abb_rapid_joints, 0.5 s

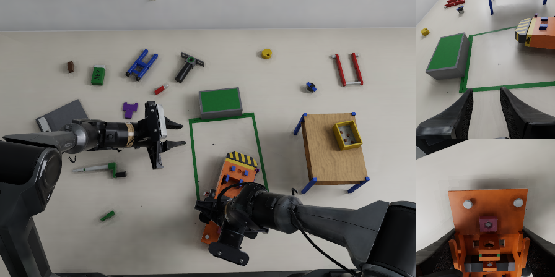R joints 58 101 -45 3 30 -106, 155 -40 31, 7 16 -98, 31 94 17, 80. L joints -10 124 -55 87 -48 -21, 369 68 50, 24 -79 -57, -97 -13 -22, 37. Camera 3 3 850, 41 -1 -91, -2 -100 0
T_ROB_R: MoveAbsJ [58.0,101.0,-45.0,3.4,29.7,-106.5], vmax, fine, tool0;
T_ROB_R: g_MoveTo 80.0;
T_ROB_L: MoveAbsJ [-9.8,124.2,-55.5,86.5,-48.2,-21.5], vmax, fine, tool0;
T_ROB_L: g_MoveTo 37.2;

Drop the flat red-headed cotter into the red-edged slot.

T_ROB_R: g_MoveTo 38.5;
T_ROB_L: MoveAbsJ [-3.6,130.4,-62.5,80.9,-47.3,-28.7], vmax, fine, tool0;
T_ROB_L: g_MoveTo 36.2;
